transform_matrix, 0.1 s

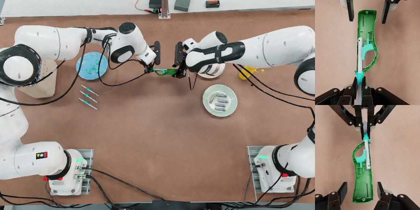R 494 -41 89, 4 52 -85, 100 -9 -1, 61. L 510 90 86, 0 -24 -97, -100 2 0, 12. Camera -40 44 1050, 33 1 -95, -2 -100 -2
right matrix: 0.082 0.996 0.040 0.494 0.848 -0.091 0.523 -0.041 0.524 -0.009 -0.852 0.089; gripper: 0.061
left matrix: -0.016 -1.000 -0.002 0.510 -0.970 0.016 -0.242 0.090 0.242 -0.002 -0.970 0.086; gripper: 0.012

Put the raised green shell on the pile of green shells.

right matrix: 0.083 0.995 0.046 0.496 0.847 -0.095 0.523 -0.035 0.525 -0.004 -0.851 0.081; gripper: 0.062
left matrix: -0.016 -1.000 -0.002 0.510 -0.970 0.016 -0.241 0.090 0.241 -0.002 -0.970 0.086; gripper: 0.000
